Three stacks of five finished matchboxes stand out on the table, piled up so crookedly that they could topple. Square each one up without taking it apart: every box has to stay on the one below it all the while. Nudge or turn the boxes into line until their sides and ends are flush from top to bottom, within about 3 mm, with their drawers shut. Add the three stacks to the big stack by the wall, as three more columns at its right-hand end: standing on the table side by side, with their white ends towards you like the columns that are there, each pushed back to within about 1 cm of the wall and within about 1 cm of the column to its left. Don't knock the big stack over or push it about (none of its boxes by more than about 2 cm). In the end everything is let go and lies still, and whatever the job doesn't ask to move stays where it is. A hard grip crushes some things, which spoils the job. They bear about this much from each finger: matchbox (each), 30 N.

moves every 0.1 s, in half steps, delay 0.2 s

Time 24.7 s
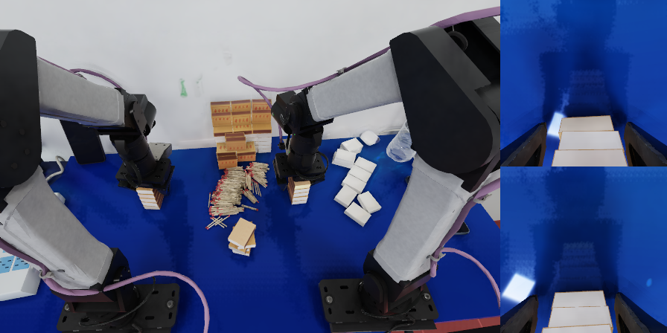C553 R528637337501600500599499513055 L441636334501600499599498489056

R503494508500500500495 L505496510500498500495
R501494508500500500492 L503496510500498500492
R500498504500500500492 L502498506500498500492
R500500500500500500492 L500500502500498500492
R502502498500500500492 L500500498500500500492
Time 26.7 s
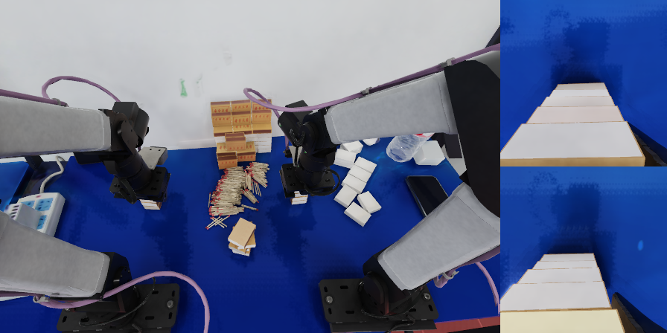C553 R530635329500599514599498515051 L441633327502599516600499490051

R493480514563506508500 L499490508558504494500
R492478525551508509500 L499486518548506497500
R492478531545508509500 L499490522540506497500
R490480531539508510500 L499494522534506498500
R490484525533508508500 L499496518526504498500
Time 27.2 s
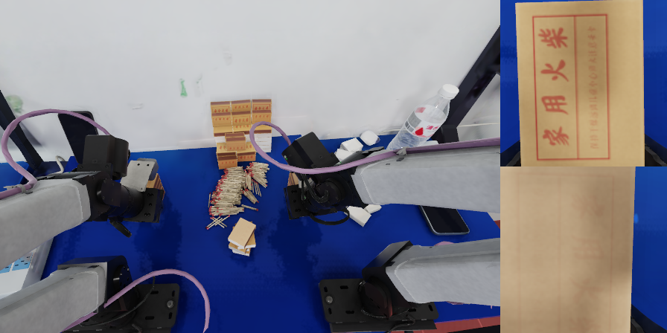C553 R531636325497591541599496516051 L441633322505590543600499491051

R490486525524508506500 L499498520520504499500
R490488529520506507500 L500498524518504501500
R490490527516506507500 L499502522514504501500
R493496520514504505500 L499500520514504501500
R493492520512504503500 L499496520512504501500
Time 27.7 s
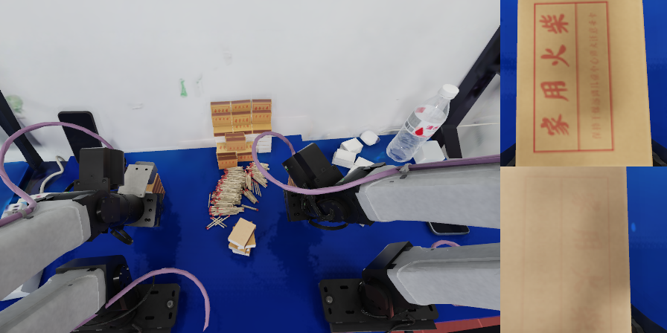C553 R531637326496587550599496515051 L441635322506586550600498491051

R495490518512504503500 L499492520514504501500
R497490516510504503500 L499492518512504501500
R497490514508504501500 L499492516512504501500
R497490512508504501500 L499492514512504501500
R497490512508504501500 L499492512510504499500
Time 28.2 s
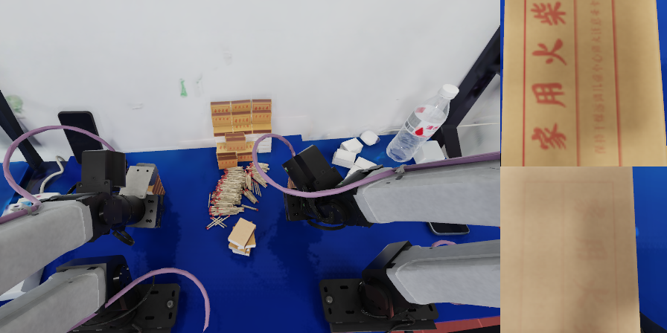C553 R530638327495585552599497514051 L441636323506586551600499491051

R497490512508504501500 L499492512508502499500
R497492510506502502500 L501494508
R496494506 L502498504
R498496502
R498496500
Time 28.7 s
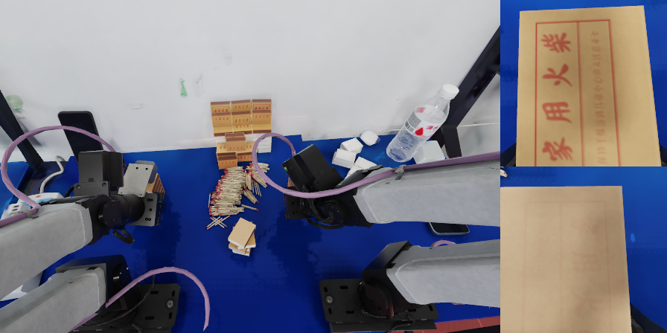C553 R530637328496584554599497512051 L441635324507583555599499489051

R498498500
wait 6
R498498500500500502495
R500498500500500500495
R500500500500500500492
R500500500500500500492
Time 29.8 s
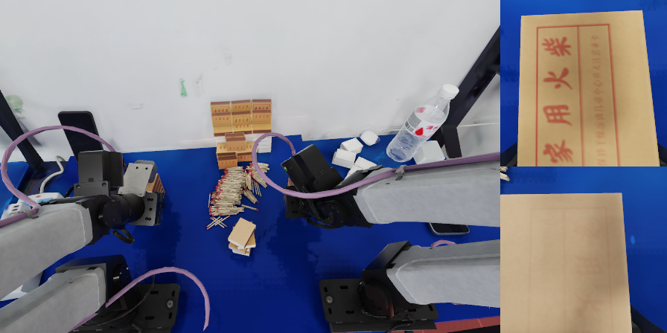C553 R530636328496583555599497512047 L441635325507583555599499489051

R500500500500500500492
R500500500498500500492
R500500500500500500492
R500500500500500500492
R500500500498500500495
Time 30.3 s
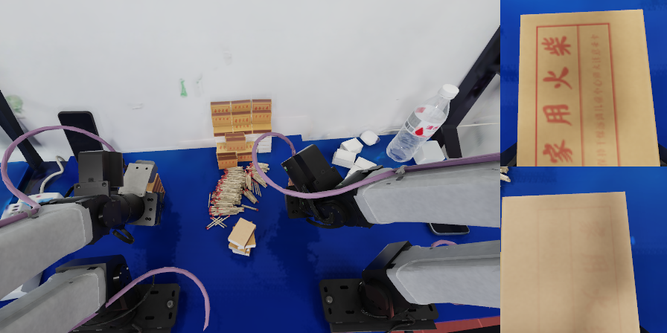C553 R530636328496583555599497512035 L441635324507583555599499489051

R500500500498500500495
R500494500500500500506
R500486500
R497474510
R492462525
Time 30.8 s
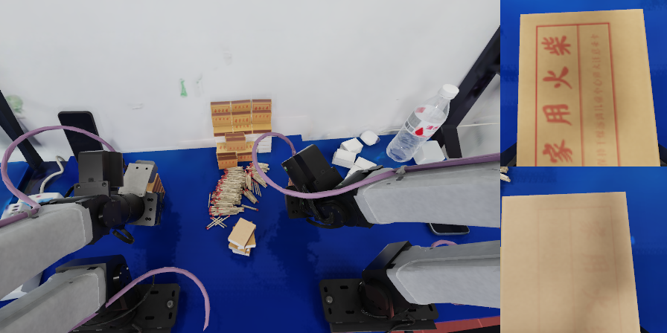C553 R530636328496583555599497512035 L441635324507583555599499489051

R482466559
R477480584
R476496600
R471500606
R470496600504494504500
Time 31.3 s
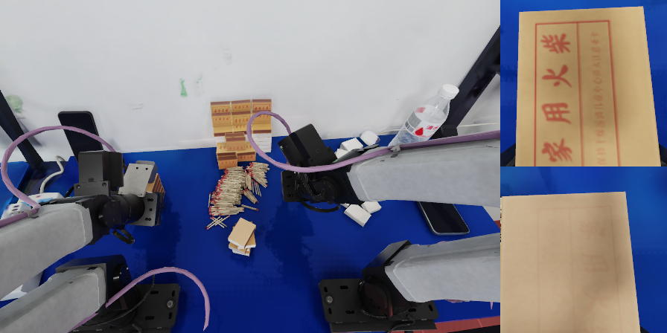C553 R528632336498584554599496510035 L441635324507583555599499489051

R472494590506494506500
R480498563504494504500
R485500545504494504500
R490500529502494504500
R493500520
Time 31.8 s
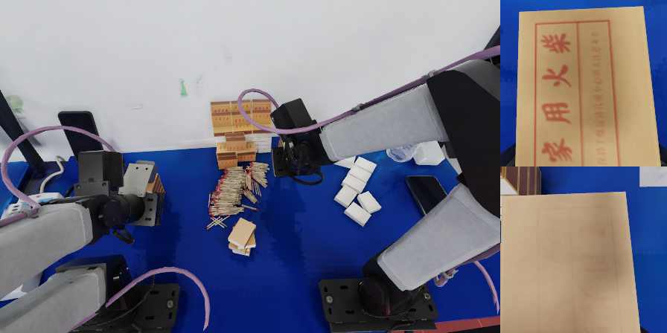C553 R524633351498584553599496510035 L441635324507583555599499489051

R493498516
R493498514
R493498514
R493498514
R495498512
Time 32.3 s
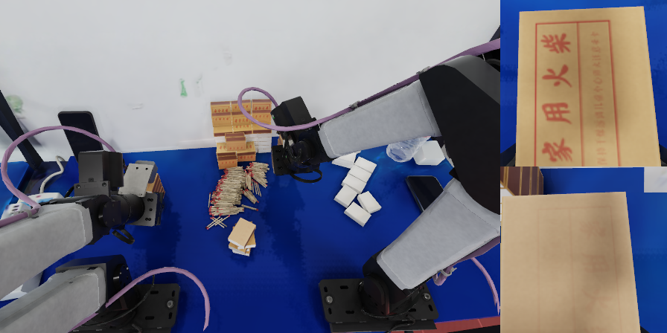C553 R524633353497585553599497512035 L441635324507583555599499490051

R497496508
R498498504
hold
hold
hold
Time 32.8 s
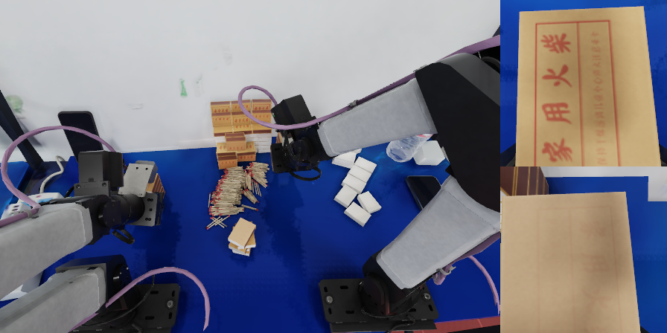C553 R523633354495584554599498513035 L441635324507583555599499490051

hold
R500502506500502498500
R501502510502504498500
R500504526502506498500
R502506538502508498500
R501506542502506498500
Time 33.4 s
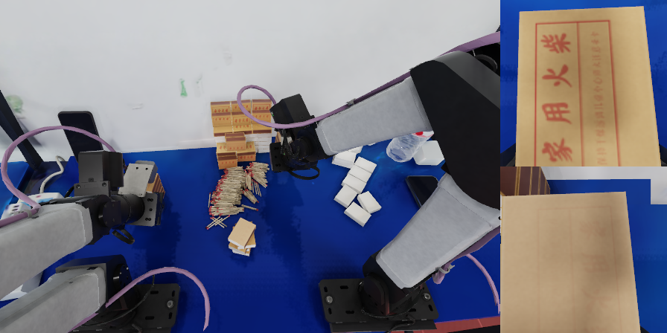C553 R523633355495584554599498513035 L441635324507583555599499490051

R500506536502506498500
R497506520
R497506510
R500504504
hold
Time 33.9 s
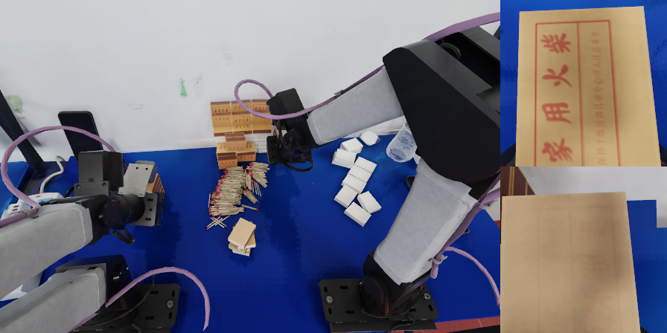C553 R522635362496584554599498511035 L441635324507583555599499490051

hold
hold
R502502500
R502506500
R502510500
R502512500
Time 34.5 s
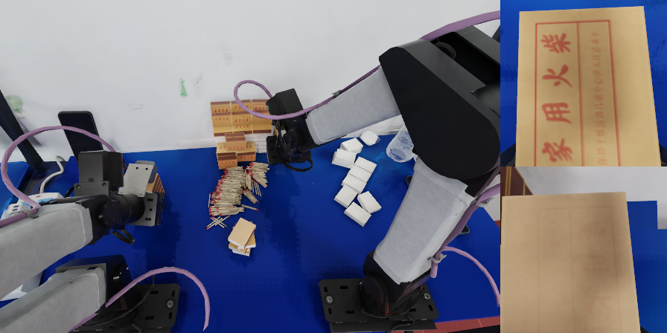C553 R522635363497584554599497510035 L441635324507583555599499490051

R502510498
R502506496
R502504496500502500515
R502504494500500498515
R502506494498500498510
